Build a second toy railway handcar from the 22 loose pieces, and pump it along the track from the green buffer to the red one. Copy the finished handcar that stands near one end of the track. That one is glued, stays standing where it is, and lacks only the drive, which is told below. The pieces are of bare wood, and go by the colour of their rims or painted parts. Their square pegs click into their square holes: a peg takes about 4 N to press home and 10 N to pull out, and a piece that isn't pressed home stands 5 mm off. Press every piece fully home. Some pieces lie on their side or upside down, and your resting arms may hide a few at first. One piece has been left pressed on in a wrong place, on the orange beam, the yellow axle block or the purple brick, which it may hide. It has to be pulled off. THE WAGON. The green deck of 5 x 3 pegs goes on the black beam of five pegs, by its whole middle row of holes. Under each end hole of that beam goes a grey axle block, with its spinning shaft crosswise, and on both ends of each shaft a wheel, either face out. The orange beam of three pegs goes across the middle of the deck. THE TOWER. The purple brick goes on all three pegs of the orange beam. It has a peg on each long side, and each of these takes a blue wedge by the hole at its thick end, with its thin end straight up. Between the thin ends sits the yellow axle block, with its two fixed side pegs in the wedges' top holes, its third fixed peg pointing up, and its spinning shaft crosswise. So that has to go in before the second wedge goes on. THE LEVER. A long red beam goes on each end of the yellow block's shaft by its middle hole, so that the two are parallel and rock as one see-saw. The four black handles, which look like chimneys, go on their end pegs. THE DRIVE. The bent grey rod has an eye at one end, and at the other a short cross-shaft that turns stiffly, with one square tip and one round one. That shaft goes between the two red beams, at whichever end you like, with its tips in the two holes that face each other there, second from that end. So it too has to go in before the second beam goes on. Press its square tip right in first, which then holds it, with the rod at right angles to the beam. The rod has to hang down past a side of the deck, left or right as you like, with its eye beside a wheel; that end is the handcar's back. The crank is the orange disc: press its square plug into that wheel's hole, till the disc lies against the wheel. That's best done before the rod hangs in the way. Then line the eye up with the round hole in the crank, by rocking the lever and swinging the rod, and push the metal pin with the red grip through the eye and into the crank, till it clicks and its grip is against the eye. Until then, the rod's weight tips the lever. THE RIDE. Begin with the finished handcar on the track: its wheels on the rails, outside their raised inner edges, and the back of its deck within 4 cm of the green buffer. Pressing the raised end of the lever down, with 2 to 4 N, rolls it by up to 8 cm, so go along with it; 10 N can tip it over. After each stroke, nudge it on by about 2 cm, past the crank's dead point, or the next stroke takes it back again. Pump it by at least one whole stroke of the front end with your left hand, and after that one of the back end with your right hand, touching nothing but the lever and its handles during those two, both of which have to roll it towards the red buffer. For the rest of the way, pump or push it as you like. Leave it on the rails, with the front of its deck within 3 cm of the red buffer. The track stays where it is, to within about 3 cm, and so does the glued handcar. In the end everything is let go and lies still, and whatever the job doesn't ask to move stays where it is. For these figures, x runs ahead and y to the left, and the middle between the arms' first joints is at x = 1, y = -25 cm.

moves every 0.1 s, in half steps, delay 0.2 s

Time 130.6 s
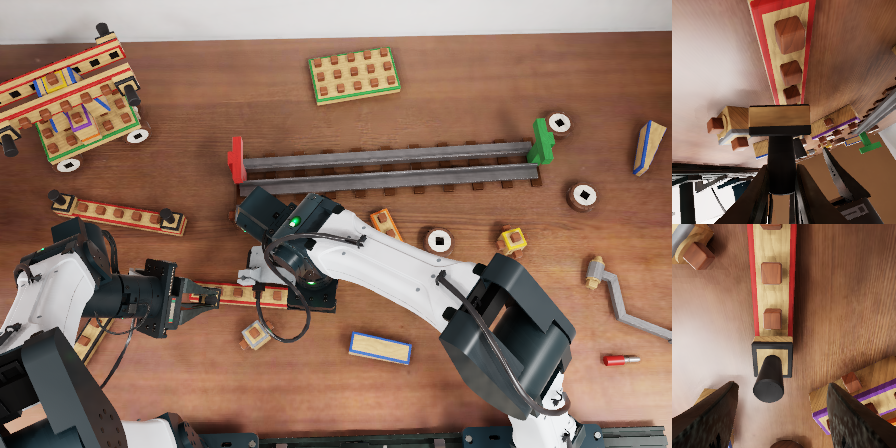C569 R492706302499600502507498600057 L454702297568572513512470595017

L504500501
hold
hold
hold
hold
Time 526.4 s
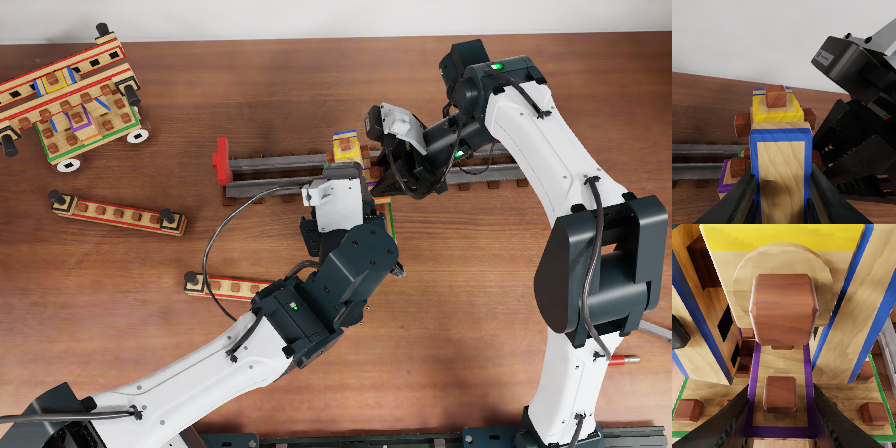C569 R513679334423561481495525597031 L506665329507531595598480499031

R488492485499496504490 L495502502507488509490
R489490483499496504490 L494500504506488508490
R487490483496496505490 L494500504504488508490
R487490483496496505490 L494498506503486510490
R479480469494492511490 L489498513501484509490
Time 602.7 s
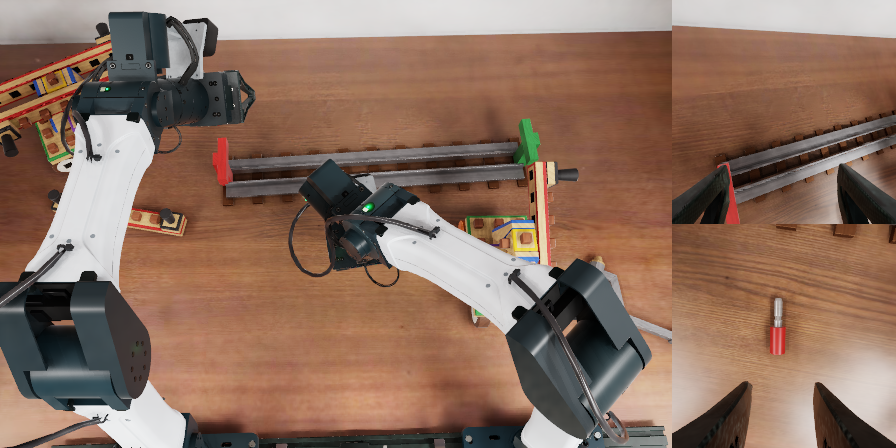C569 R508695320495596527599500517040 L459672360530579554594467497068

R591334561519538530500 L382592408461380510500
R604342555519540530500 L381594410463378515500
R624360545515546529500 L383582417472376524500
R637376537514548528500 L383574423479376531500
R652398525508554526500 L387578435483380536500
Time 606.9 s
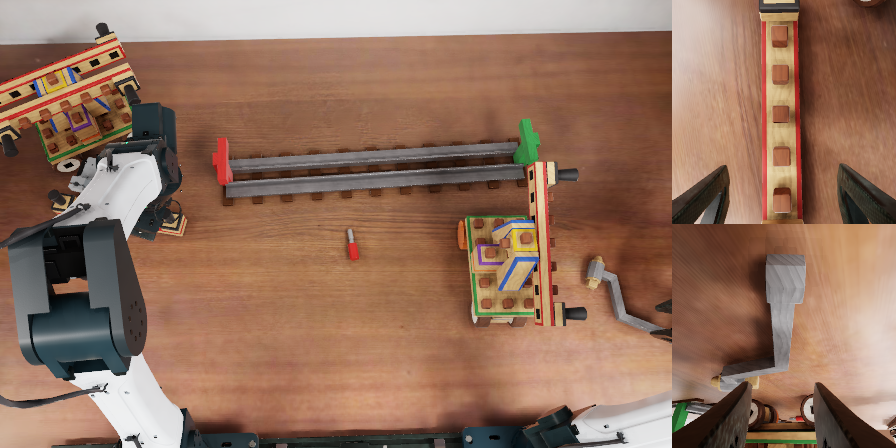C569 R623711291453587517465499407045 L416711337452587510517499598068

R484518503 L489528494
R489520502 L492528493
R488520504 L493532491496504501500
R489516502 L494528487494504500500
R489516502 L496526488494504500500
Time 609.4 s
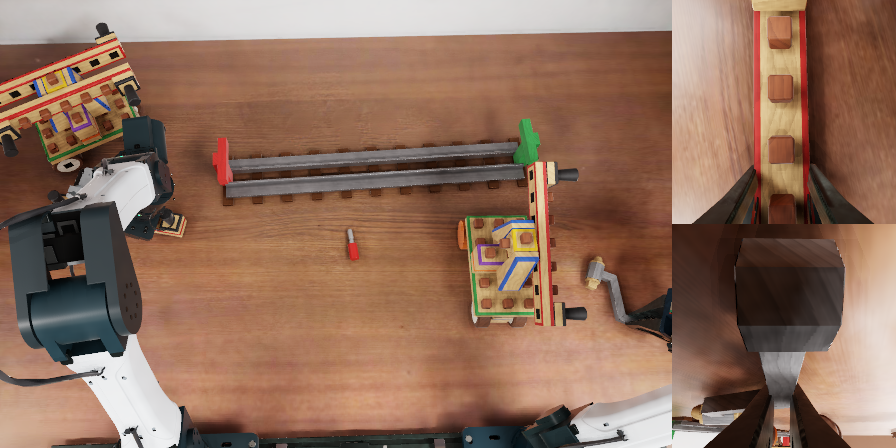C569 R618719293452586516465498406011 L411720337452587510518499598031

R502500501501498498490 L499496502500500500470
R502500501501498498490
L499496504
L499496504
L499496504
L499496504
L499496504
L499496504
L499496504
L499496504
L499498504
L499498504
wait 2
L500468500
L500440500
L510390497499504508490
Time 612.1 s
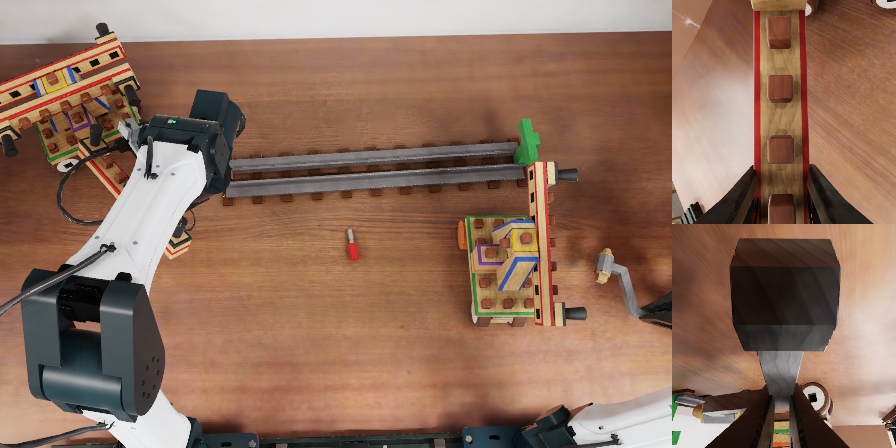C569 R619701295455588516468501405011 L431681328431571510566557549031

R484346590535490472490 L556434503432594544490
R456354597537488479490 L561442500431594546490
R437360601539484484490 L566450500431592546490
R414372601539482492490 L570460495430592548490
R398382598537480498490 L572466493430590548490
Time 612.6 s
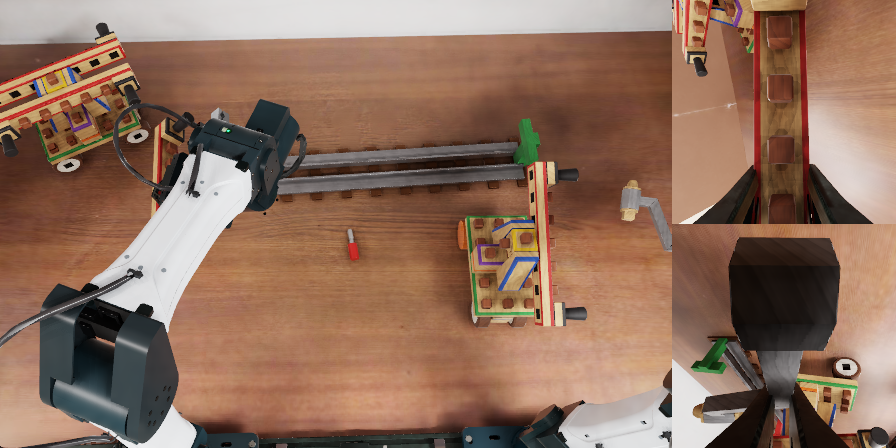C569 R615673314471591529488527404011 L445673327426563525558578475031

R380394589534478506490 L577476486430588550490
R372402582532476511490 L581486481432588550490
R362410575531474515490 L586500477431588552490
R357416571528472518490 L587514469430586556490
R349428557522472522490 L583530457428586562490
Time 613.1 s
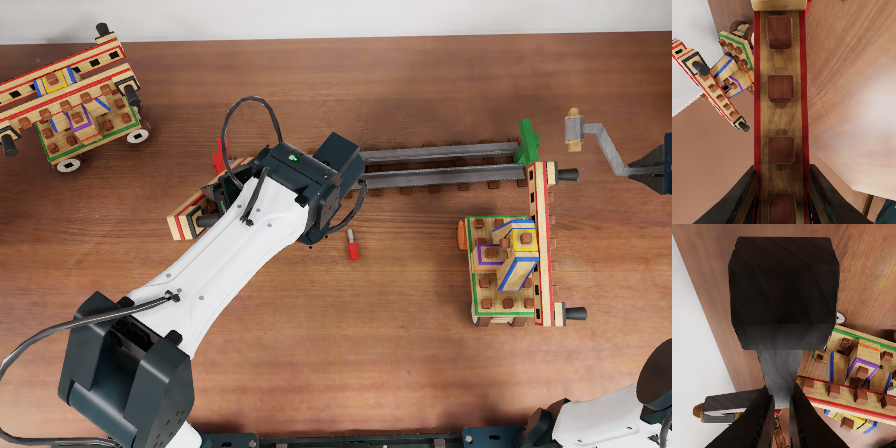C569 R591657334464585538511544411011 L462671324429558541506562422031

R344438552519470526490 L582548448426584565490
R340456540510470527490 L576562440427584570490
R338466535505470527490 L574568435428584572490
R335476523501468528490 L559568434432580574490
R336480515498468529490 L550568437436578573490
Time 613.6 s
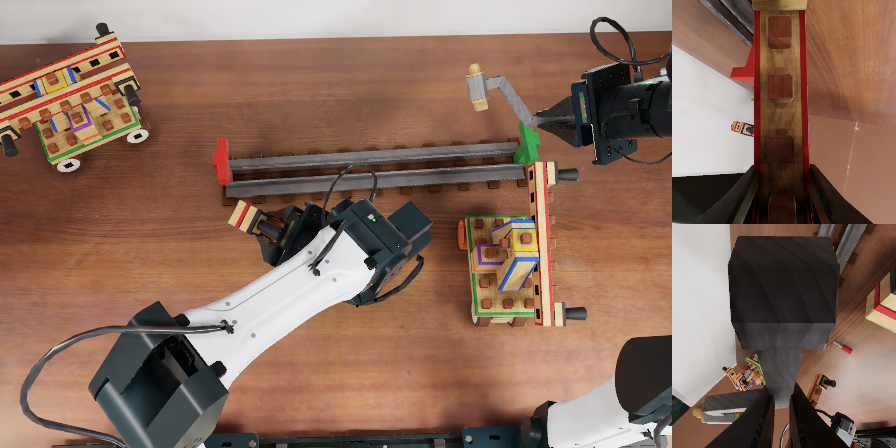C569 R557648344447576536529557423011 L480677313437555554444516418031

R336490502495468528490 L514552465449562561490
R337496494491470526490 L488532492459548549490
R339508482485470524490 L465510515473530535490
R340516478483470524490 L455490527485518524490
R347532472478472522490 L464482519494512517490
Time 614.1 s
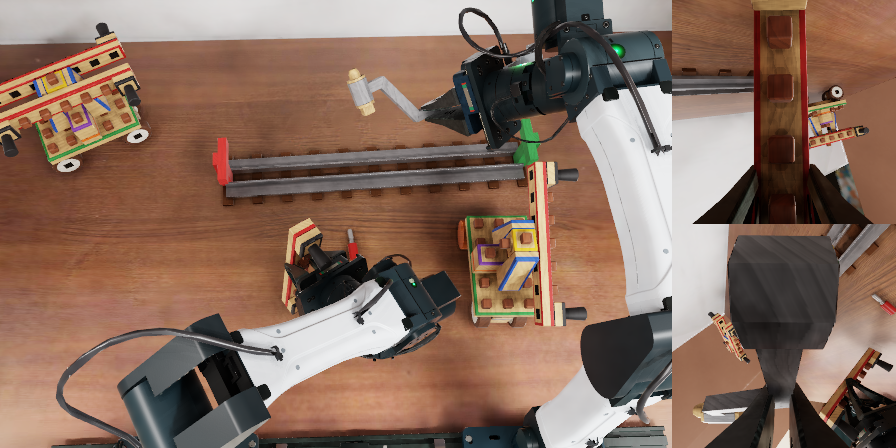C569 R522649344431570519542560432011 L485687307442554560420473447031

R353544466474472519490 L477488507497510516490
R363562461472474514490 L488498498498508512490
R370574459471476511490 L489500496499506508490
R386592456468480508490 L489500496502504507490
R400608452465482505490 L489500496502502507490
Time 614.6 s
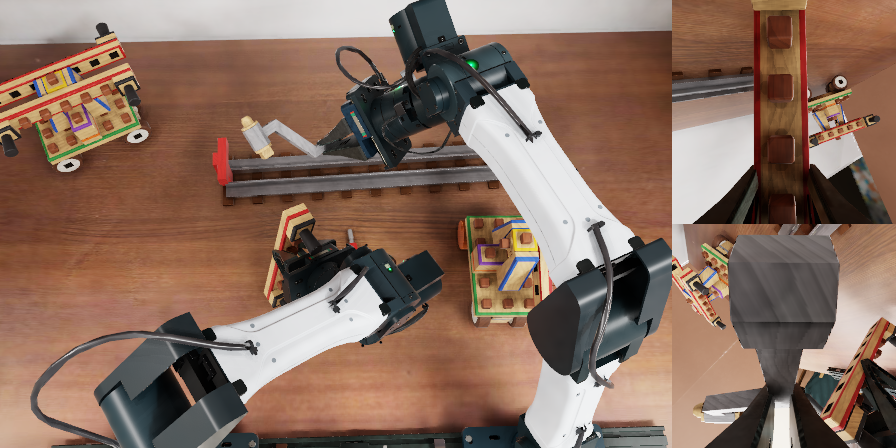C569 R491662337425566494553556437011 L482684310442554561419468451031

R421628447461486497490 L492498497
R436648442458488494490 L496498499
R460654439459490490490 L496498499
R477652437462494489490
R502626439467496491490
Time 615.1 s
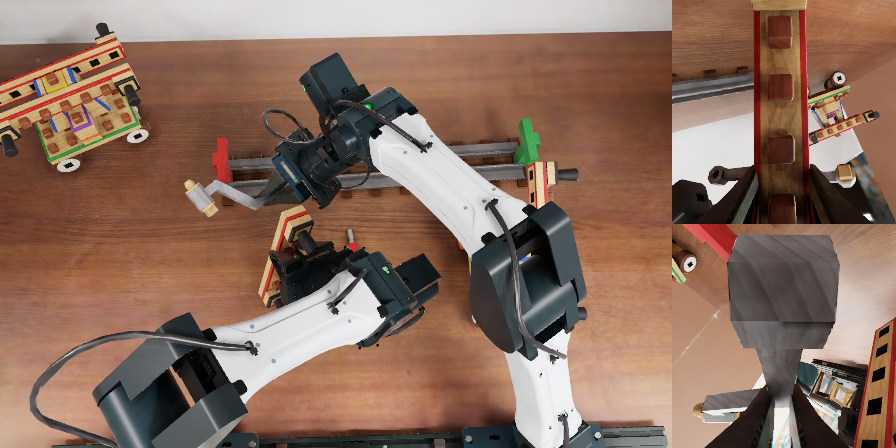C569 R472688327428565474563544437011 L481684310441552562420465452031

R519604439471500492490
R530566445478502497490
R536540451481502500490
R524510466487502502490
R512482485492504506490
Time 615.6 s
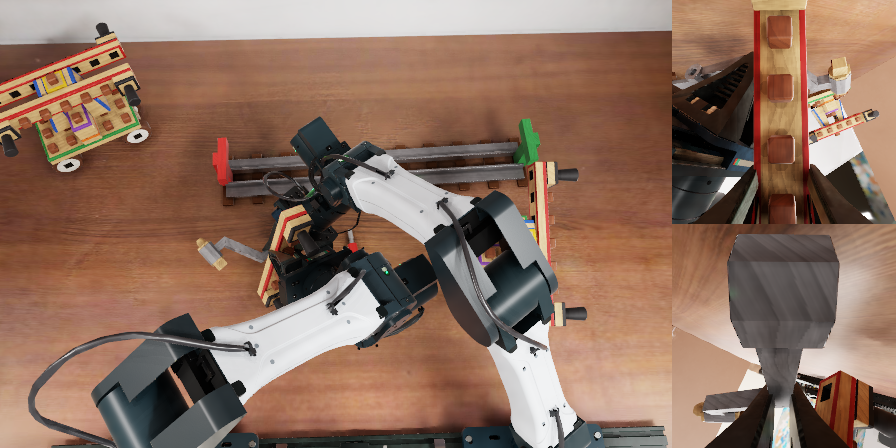C569 R475711315435566464568531434011 L481684310441552562420466451031

R500466500497504509490
R500464500495504509490
R500464500495504509490
R500464500497504509490
R502468501497504508490
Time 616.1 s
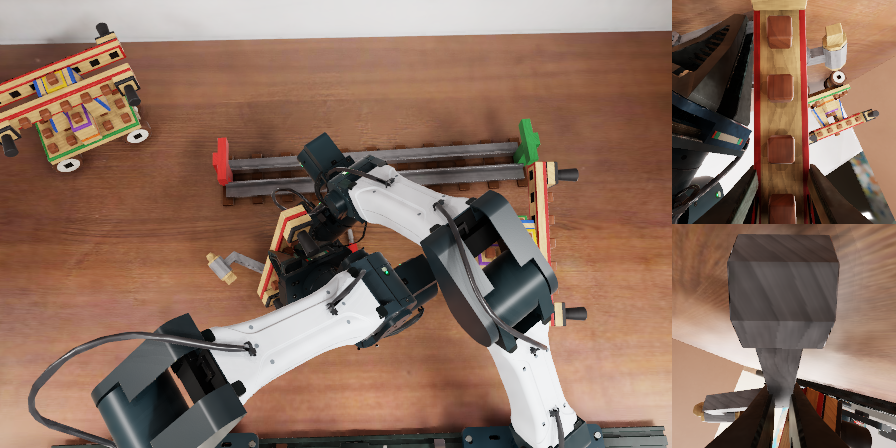C569 R476712313435566462568529433011 L481684310441552562420465451031

R501480503
R502494501
R504504501
R504504501
R503504503
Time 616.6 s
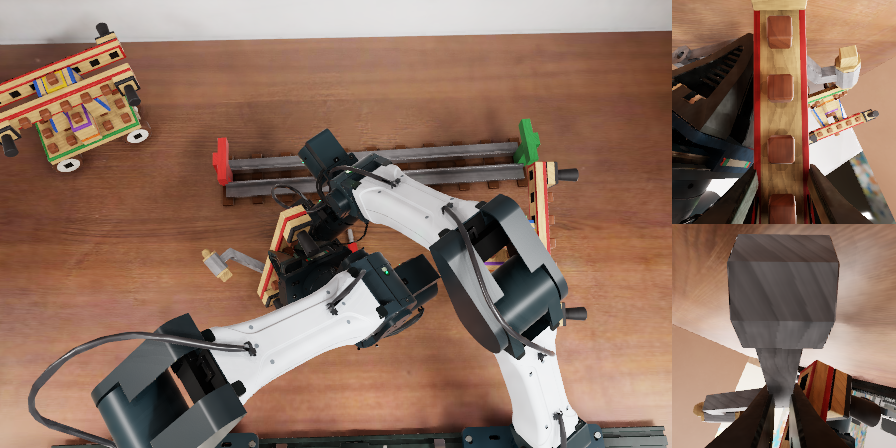C569 R476708313432563462566531432011 L481684310441552562420466451031

R503504503
R503502503
R503502503
R501502503
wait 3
R523508506 L498500499
R545514511498500499490 L497500501
R541512510
R537510509
R533510503
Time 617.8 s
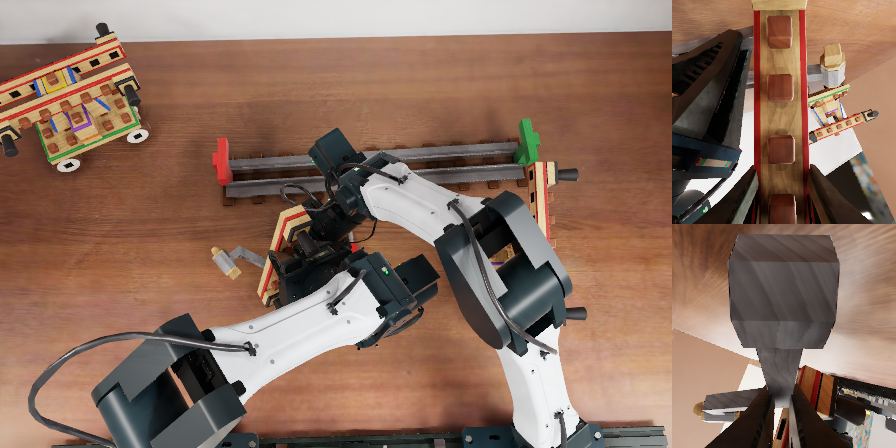C569 R482710315432563463565529430011 L481684310441552562420466451031

R525508496
R525508502
R523508502
R518506498
R518508498
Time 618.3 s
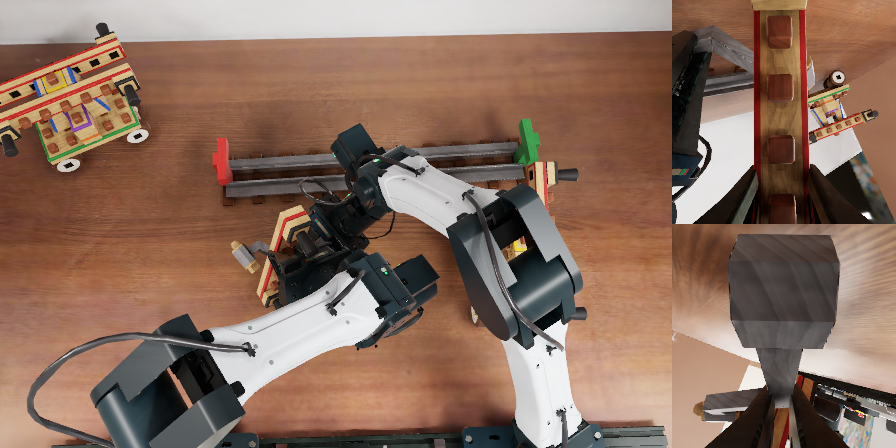C569 R487711317432563463565530430011 L481684310441552562420466451031

R517508495
R513508494
R512510496
R513510494
R510506491
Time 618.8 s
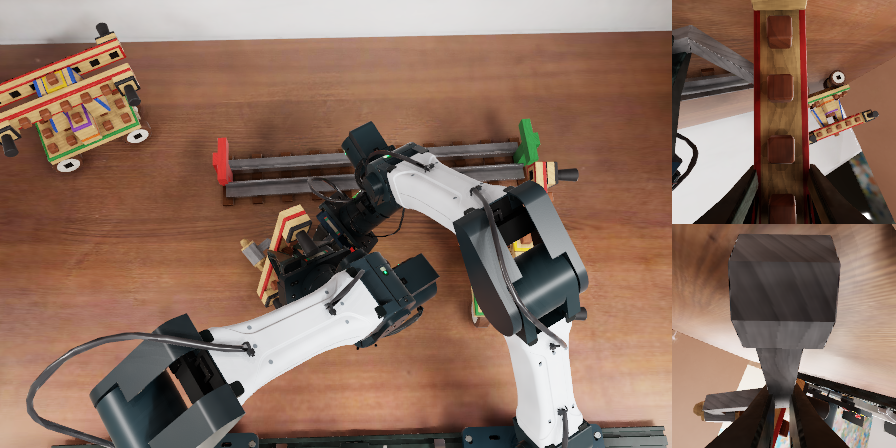C569 R490711318432563464565531431011 L481684310441552562420466451031

R506502489
R503498486
R501494485
R500492487
R499490491
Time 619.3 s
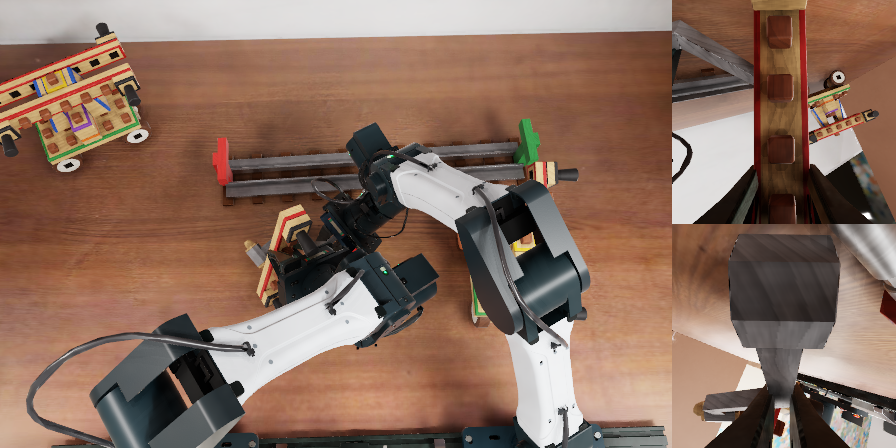C569 R491712317432563463566530431011 L481684310441552562420466451031

R498488493
R498490493
R496490492
R498492495
R497494497
hold
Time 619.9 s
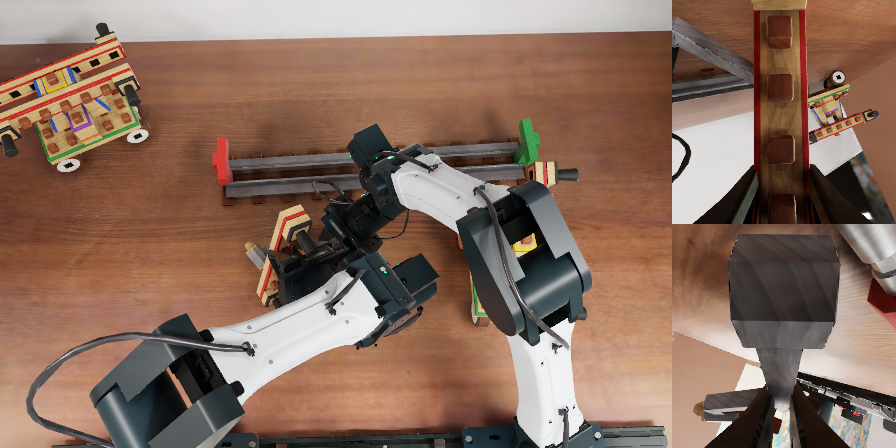C569 R491711317432563463566530431011 L481684310441552562420466451031

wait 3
R499498497
R498494495
R499492491
R498490489
R496492486
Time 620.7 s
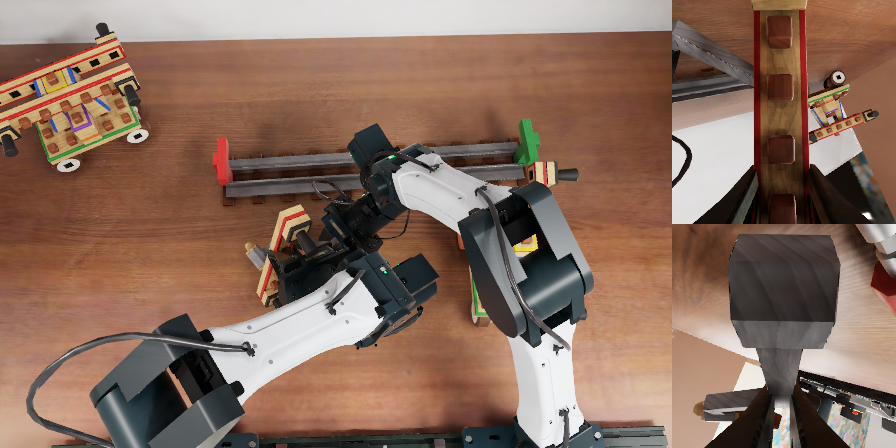C569 R491710316432563463566531431011 L481684310441552562420466451031

R495488485
R493486485
R491484484
R491484484
R490486486496498505490
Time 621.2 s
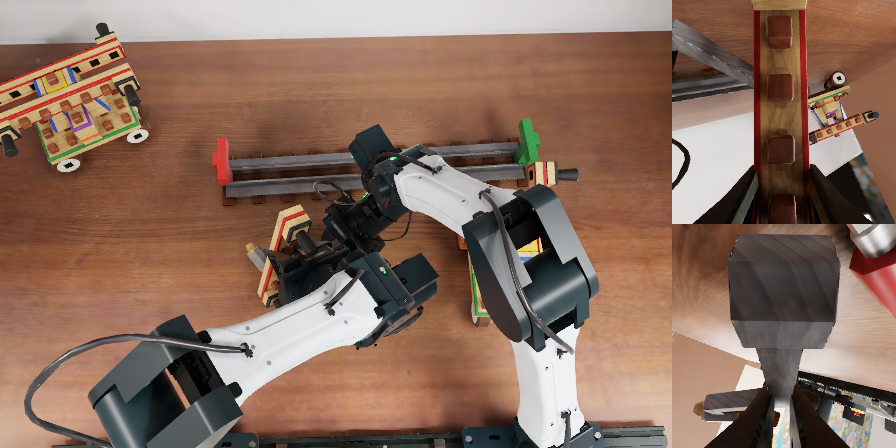C569 R492710316433564464565529430011 L481684310441552562419466451031

R490486486496496505490
R488486485498496506490
R488486487498496506490
R489486488498496506490
R489486488498496506490
R489488490498496506490
R491488490498498506490
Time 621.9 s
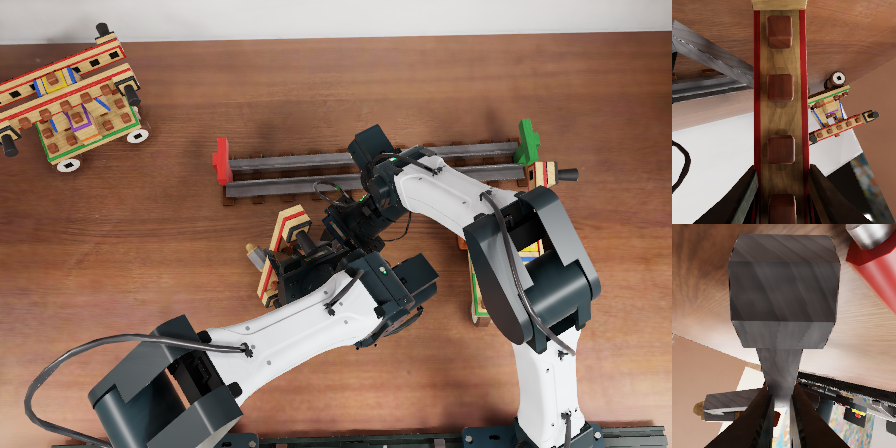C569 R492710315433565464565529430011 L481684310441552561419466452031

R491488490500498506490
R493488491498498506490
R494490494498498506490
R494490494497498508490
R494490494497498508490
R493490491498498506490
R491488490498498506490
R491488490498498506490
R491488490498498506490
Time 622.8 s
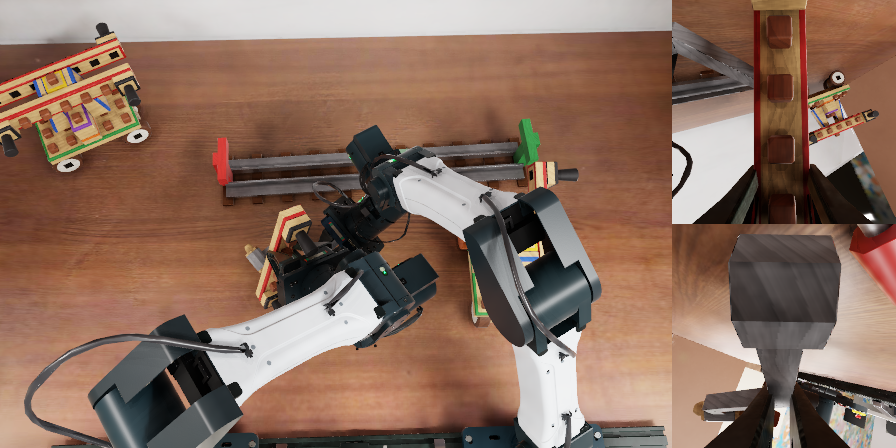C569 R491710315433565464565528430011 L480684309441552561420464452031

R491488490500498506490
R489488488499496508490
R489486488498496506490
R488486487498496506490
R488486487497496508490
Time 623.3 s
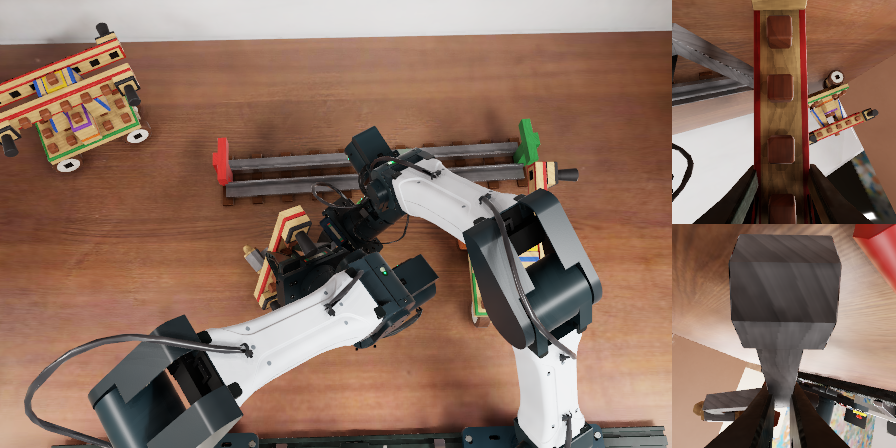C569 R491709314433565464565529430011 L480684309440552561420463453031

R489486488497496508490
R491488490497498508490
R491488490497498508490
R491488490497498508490
R491488490497496508490 L501500503505498498490
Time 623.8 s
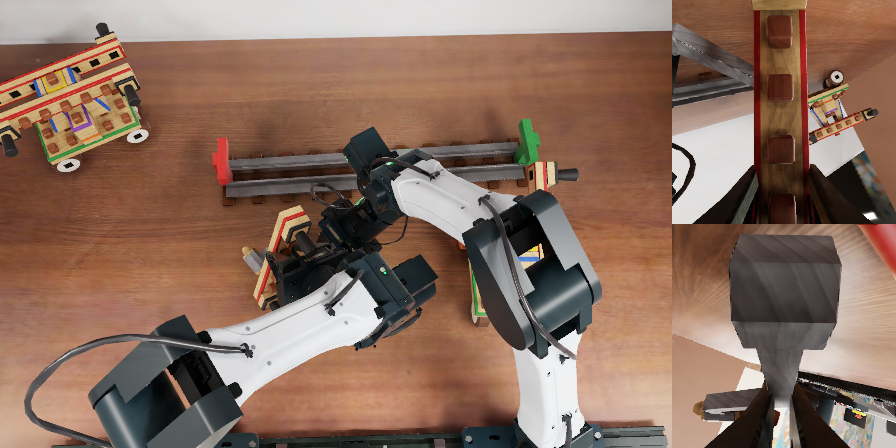C569 R491709314433565464565529430011 L480684309440552561420463453031

R491488490497496508490 L501500503505498498490
R492488493498498506490 L503502503505498498490
R492488493498498506490 L503502503505498498490
R494496494488500504490 L502500505505498498490
R496506494478502503490 L504498508508500496490
R497504490473504499490 L504498508508500496490
R497502490473506497490 L501498509509498499490
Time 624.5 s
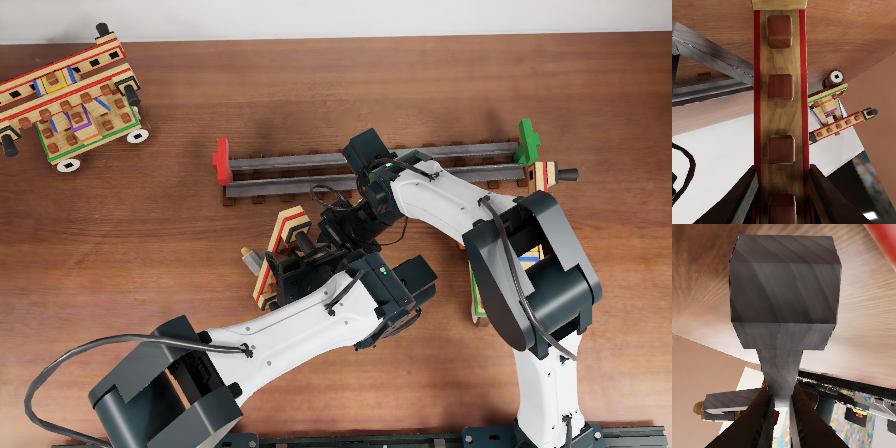C569 R491709313434565463565525428011 L480684309440552561420462454031

R498504489470510496490 L501498509509498499490
R498506487467512493490 L500500511509498499490
R499504485467512493490 L500498511511498500490
R499504485467512491490 L500498513511498500490
R499504485469512491490 L500496513511498500490
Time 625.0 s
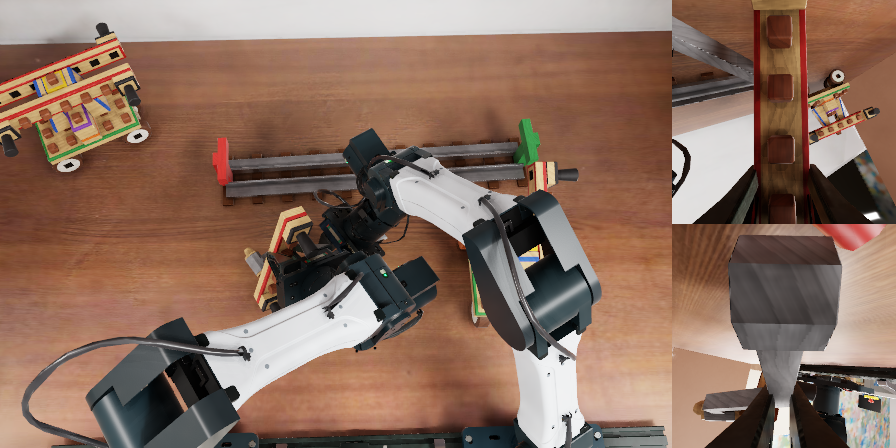C569 R492708310436565458561510422011 L480683309441552561419463454031

R498502487469512491490 L497496514513498500490
R501506479472506490490 L494482523521498507490
R504510472475502491490 L491468533528500512490
R501514479483498494490 L491468531528500512490
R503520478491494497490 L492462535531502513490
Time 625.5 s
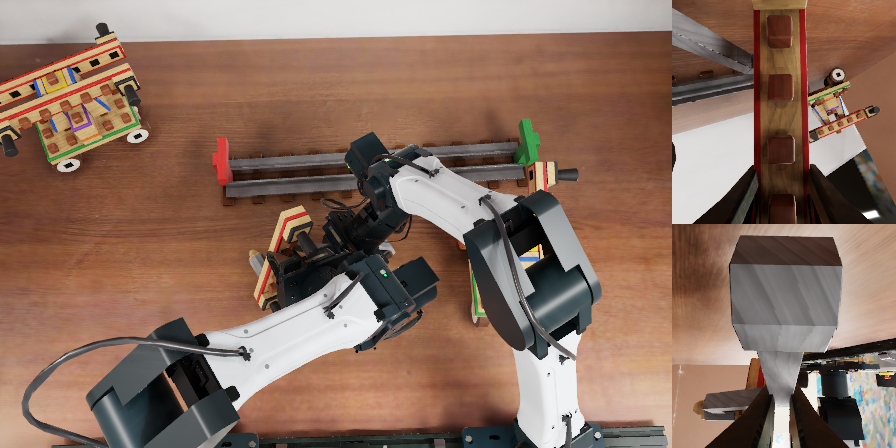C569 R494706307437562453555493417011 L480683309441551562420462454031

R505524474494488498490 L490454541537502515490
R508528471498486499490 L489448543540502518490
R509530474499486497490 L492452542537502515490
R508530471498490495490 L493454540536502512490
R509530469496494494490 L495458539534502512490
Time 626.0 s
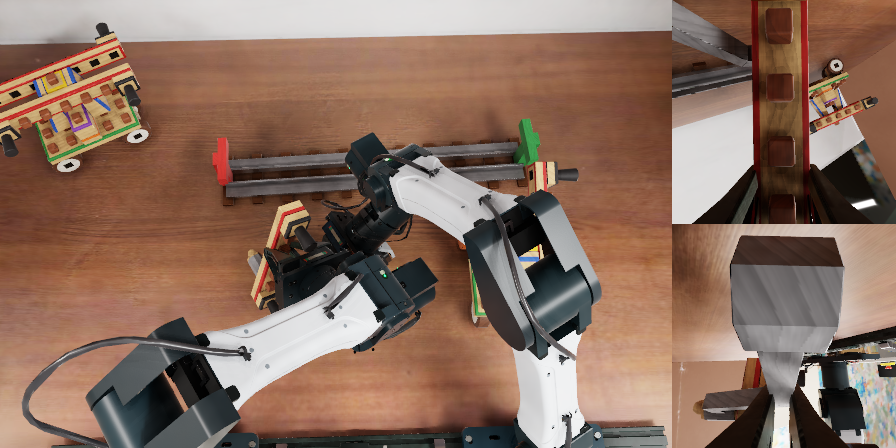C569 R493705306436559452555492417011 L479681310440547565420461454031

R510534472501492496490 L496460537533500509490
R511534474506488496490 L496460537533500507490
R515536480505482491490 L496460537534500506490
R519536483504476489490 L496462535534498506490
R517536483501478485490 L496462535532498505490
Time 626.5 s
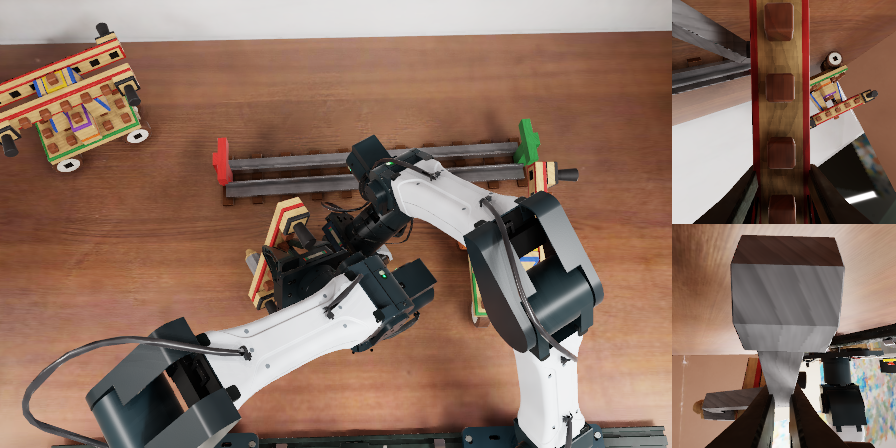C569 R492705306433557452554493416011 L479681310439545566421459455031

R514538479496482488490 L494462534532498507490
R510542476498486493490 L495466532530498506490
R509546475503488497490 L495468532528498505490
R509546475501488496490 L495468532528498504490
R513546475502488494490 L497470533527498503490
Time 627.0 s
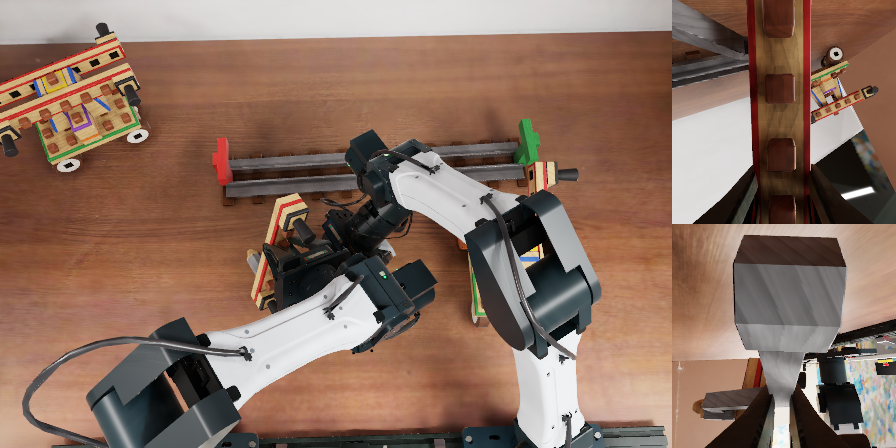C569 R493704306436559451555491417011 L479680311439542567421459454031

R515544476503488491490 L497468533527498501490
R515544476503488491490 L498468531529498502490
R514542477504486489490 L498468531529496502490
R514542477504486489490 L497468533529496502490
R514542477504486489490 L497468533530496500490
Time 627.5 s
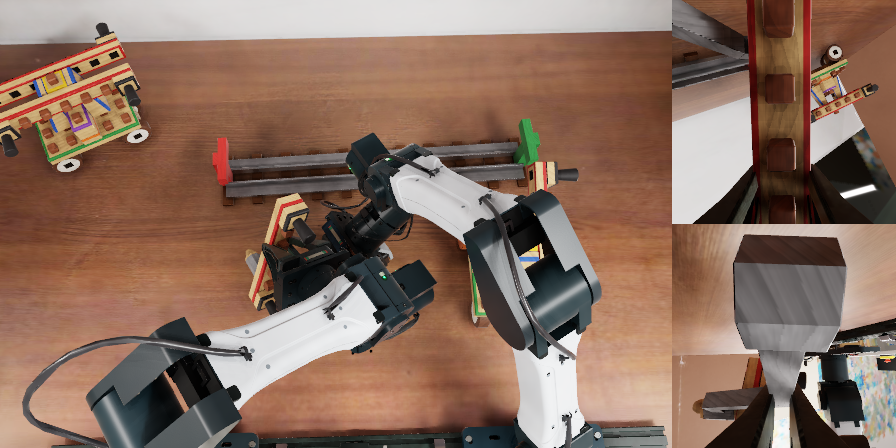C569 R492704306434557451555491417011 L479680311439542567421458455031

R516542478504486489490 L497468533529496502490
R513540486506490489490 L500482523521494495490
R511538493506492489490 L503494516514494490490
R510536497505494491490 L507504511509492486490
R509534499505496491490 L506508508505492485490
R508534503505496491490 L507514505501490484490
R506532506505498491490 L510518501500490481490
R505530510505498491490 L511522500498490480490
R504530512505500491490 L512526496495488477490
R503528516507500492490 L513530492491488476490
R502528518505502491490 L515534488490488475490
R502526518505502491490 L514532490490488475490
R502526518505502491490 L516532491491488476490
R502526518505502491490 L516530491491488476490
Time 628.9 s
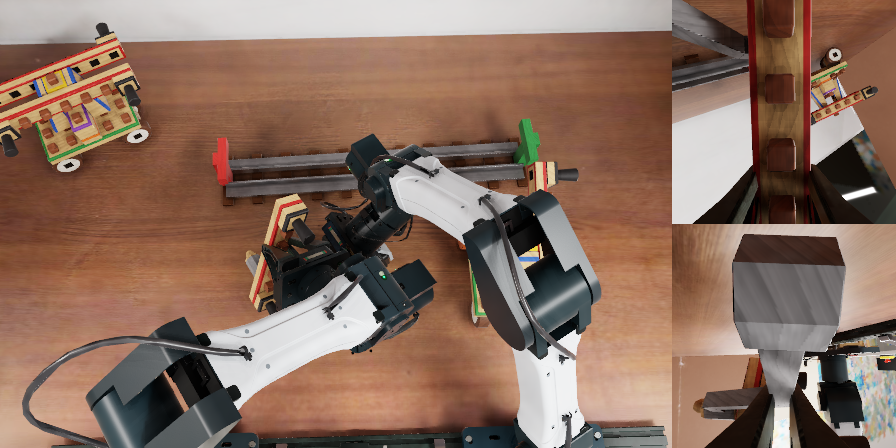C569 R492704306435557450555491417011 L479680310439544566421459455031

R502526518506502494490 L516530491491488476490
R504526518506502494490 L516530491491488476490
R504526518505502493490 L516530491491490476490
R505524517505502493490 L516528491493490478490
R503522516504502495490 L516526491492492480490
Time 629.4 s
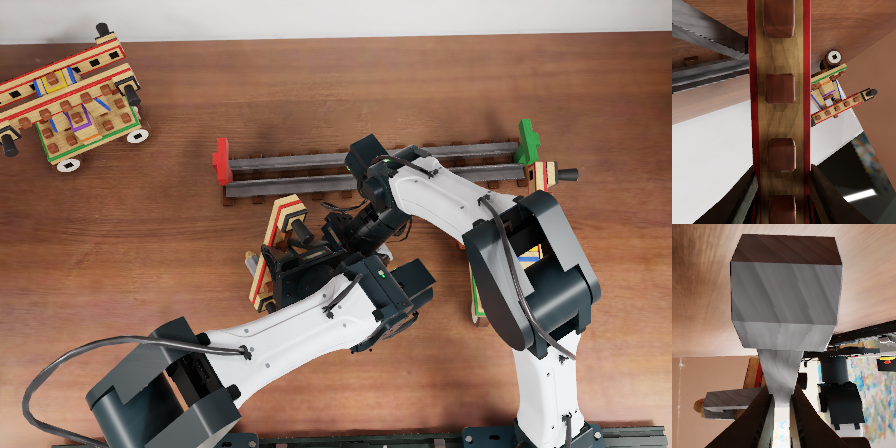C569 R493705306435558451555491417011 L479681310439545565421459454031

R500518513 L516522491493494483490
R499512508 L514516490493496485490
R499510508 L513512492492496487490
R499508508 L513512492494496487490
R498508506 L515510493494498487490
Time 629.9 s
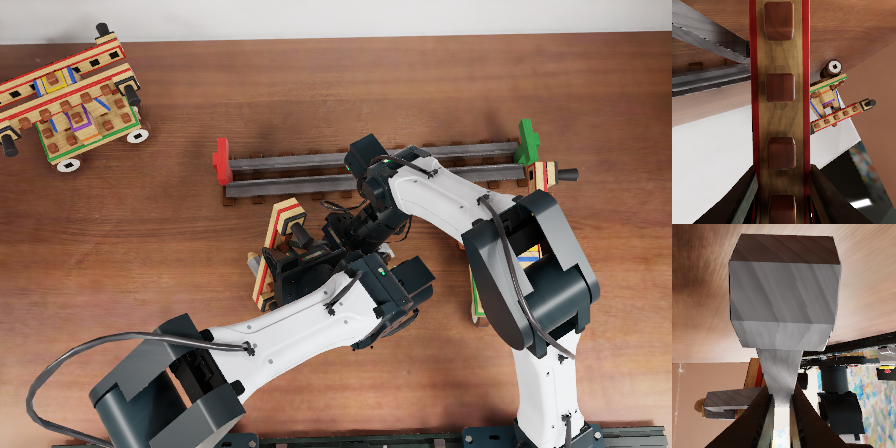C569 R493707307437561452556493417011 L479683310439547563421462452031

R498506506 L513510492495498490490
R498504506 L513508494495498490490
R498504506 L513508494495498490490
R498504506 L513508494495498490490
R496500505492500499490 L511502498498500493490
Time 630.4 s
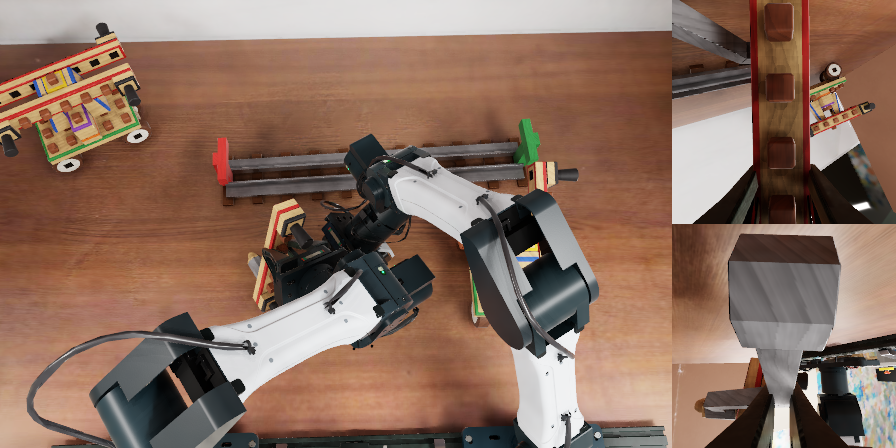C569 R493707307437561452556493417011 L479683310439548563421463451031

R495496502489496500490 L509496503502502494490
R494494504489496500490 L509494503
R496492505491496501490 L509490503504502499490
R503494492491490497490 L505472515514506507490
R510498482489486494490 L502454526524508515490
R508500484492488497490 L502456526524510515490
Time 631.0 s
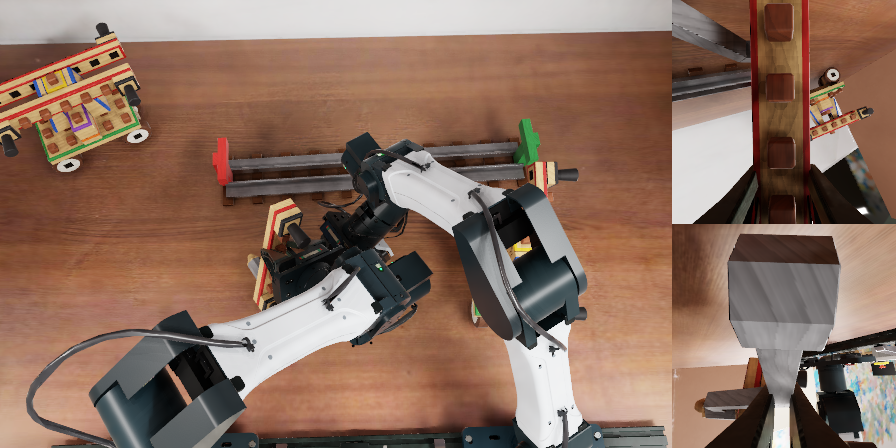C569 R493707307440560447557486419011 L478684310438550561421464450031

R511504474497486501490 L501442532531512521490
R515508463499486502490 L499432538537512528490
R514508458497486501490 L499428538539514528490
R515506452494492498490 L499430538537512528490
R516502448489500494490 L500430536536512525490
